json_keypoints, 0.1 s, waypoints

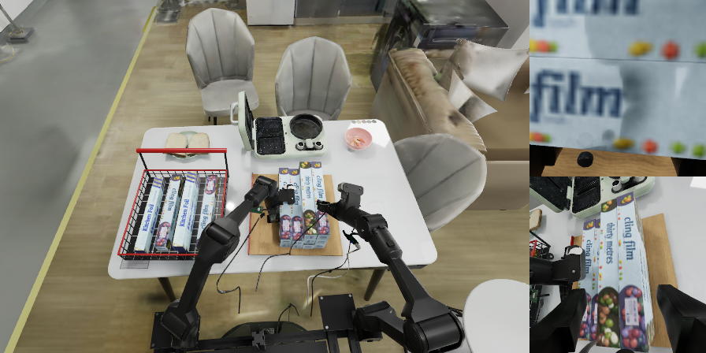R 321 -198 237, 67 24 -70, -2 -94 -34, 68. L 416 -22 45, 9 -20 -98, -99 5 -10, 82. Camera -118 30 1055, 57 -1 -82, -4 -100 -1
{"right": {"points": [239.9, -226.8, 320.9, 321.7, -156.7, 252.2, 319.9, -239.0, 222.0]}, "left": {"points": [405.4, 1.9, 161.7, 365.0, -19.7, 39.5, 466.8, -25.0, 49.8]}}

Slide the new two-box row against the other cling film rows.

{"right": {"points": [240.1, -226.4, 321.4, 321.9, -156.7, 252.5, 319.6, -239.0, 222.2]}, "left": {"points": [406.5, 12.2, 170.0, 365.9, -9.3, 47.7, 468.6, -15.0, 58.4]}}
